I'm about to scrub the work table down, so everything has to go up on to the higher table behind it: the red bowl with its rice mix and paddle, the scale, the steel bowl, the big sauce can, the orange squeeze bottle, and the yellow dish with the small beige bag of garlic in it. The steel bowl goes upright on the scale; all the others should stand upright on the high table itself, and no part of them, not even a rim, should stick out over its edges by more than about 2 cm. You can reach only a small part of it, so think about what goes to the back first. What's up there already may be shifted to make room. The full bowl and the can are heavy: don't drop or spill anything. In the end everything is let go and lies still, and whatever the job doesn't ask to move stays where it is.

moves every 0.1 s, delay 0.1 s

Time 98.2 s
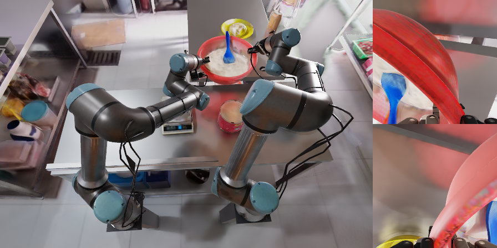C562 R588708478473576558406492467018 L521707458537565567410541510022

R523498515 L518499516
R523497515 L518499516
R523497515 L518499516
R523497515 L518499516
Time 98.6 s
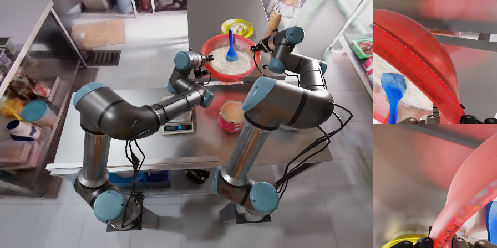C562 R592708482473576558406492467018 L526707462537565567410541510022

R522497515 L517499515
R522498515 L517499515
R522498515 L518499515
R523498515 L518499515
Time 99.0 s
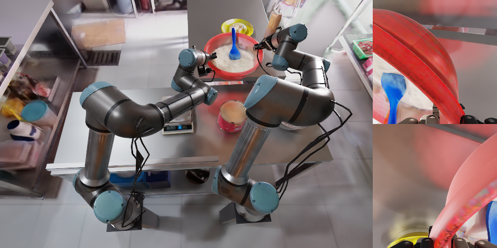C562 R597708485473576558406492467018 L530707465537565567410541510022

R523498515 L518499516
R523497515 L519499516
R524497515 L519499516
R524497515 L519499516
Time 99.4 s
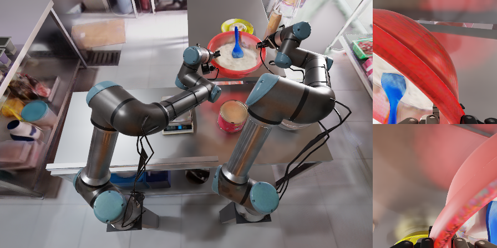C562 R601708489473576558406492467018 L534707468537565567409541510022

R523498514 L518499515
R522498514 L517499515
R522498514 L517499515
R522498515 L518499515
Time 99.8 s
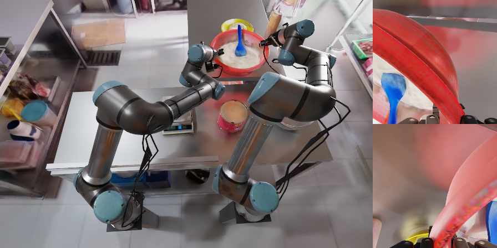C562 R606708492473576558406492467018 L539707472537565567409541510022

R523498515 L518499516
R523498515 L518499516
R523498515 L518499516
R523497515 L518499516
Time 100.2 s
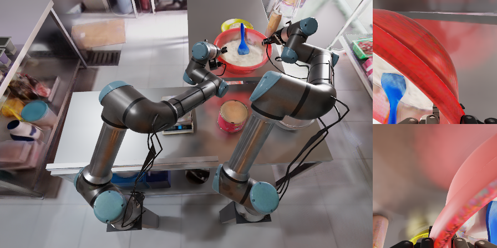C562 R611708496473576558406492467018 L544708476537565567409541510022

R523497514 L518499515
R523497514 L518499515
R523498514 L518499515
R523498514 L518499515
